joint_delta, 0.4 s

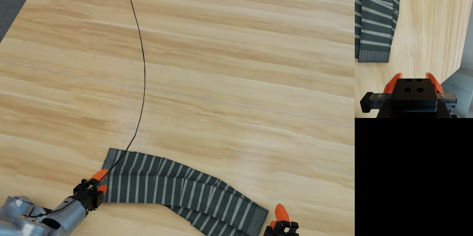R joints 101 91 -52 66 -45 20, 140 -227 159, 72 -3 -69, 69 -3 72, 44. L joints -98 87 -28 28 47 -3, 151 223 88, 70 -16 -69, 70 -2 71, 45. Camera 28 -7 918, 38 8 -92, 20 -98 0

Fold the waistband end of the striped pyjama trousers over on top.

R501480490529501501501 L493493490522501491501
